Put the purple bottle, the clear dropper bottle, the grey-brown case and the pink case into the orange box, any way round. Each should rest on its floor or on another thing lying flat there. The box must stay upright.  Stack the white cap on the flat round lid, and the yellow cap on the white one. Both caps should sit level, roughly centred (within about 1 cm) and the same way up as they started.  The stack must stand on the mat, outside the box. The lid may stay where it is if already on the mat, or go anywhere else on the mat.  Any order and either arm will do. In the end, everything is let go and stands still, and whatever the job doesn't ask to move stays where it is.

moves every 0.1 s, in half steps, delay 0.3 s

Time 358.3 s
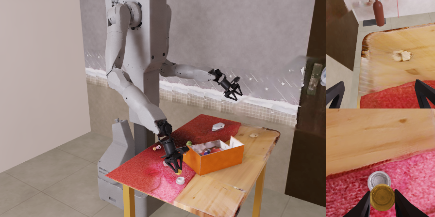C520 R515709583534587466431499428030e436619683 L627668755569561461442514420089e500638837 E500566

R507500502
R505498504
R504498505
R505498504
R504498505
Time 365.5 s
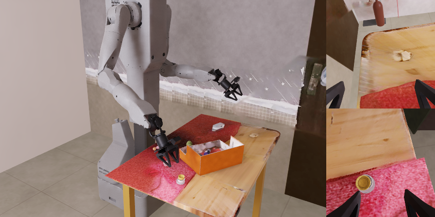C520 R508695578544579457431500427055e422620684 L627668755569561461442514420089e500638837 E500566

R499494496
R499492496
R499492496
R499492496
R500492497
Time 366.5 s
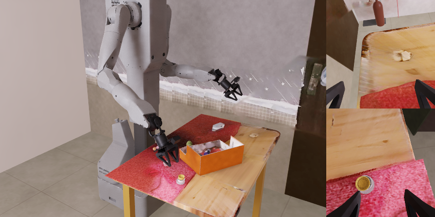C520 R508695577545578457431500427055e421620684 L627668755569561461442514420089e500638837 E500566

R499492496
R499490496
R500492497
R500494497
R500494497
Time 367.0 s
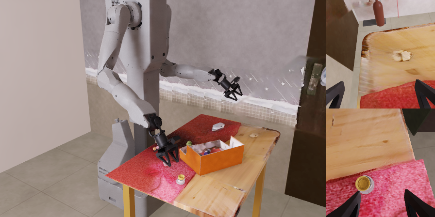C520 R508695577545578457431500427055e421620684 L627668755569561461442514420089e500638837 E500566

R498494497
R499494498
R498494497
R499494496
R499494496
R500494497
R499494498
R499494498
R499494498
R499494498
R500494497
R499496498
done
